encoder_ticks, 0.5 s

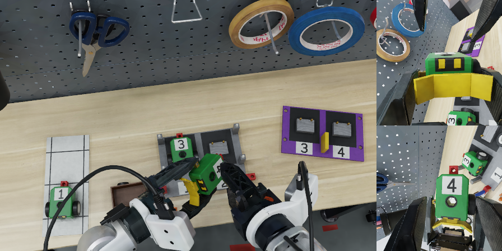R joints -8 -13 39 -42 87 -20 -59, 235 -15 192, 75 35 -56, -53 -18 -83, 49. L joints -12 25 -12 5 22 -39 -27, 249 24 166, 53 -84 -13, -66 -31 -68, 58. Camera 107 55 787, 35 -3 -94, -10 -100 0
1957,1903,2494,1570,3038,1819,1378,49,1910,2333,1911,2101,2297,1606,1743,58

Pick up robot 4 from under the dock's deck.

1928,1917,2484,1631,3057,1818,1401,49,1926,2333,1926,2021,2446,1643,1789,47
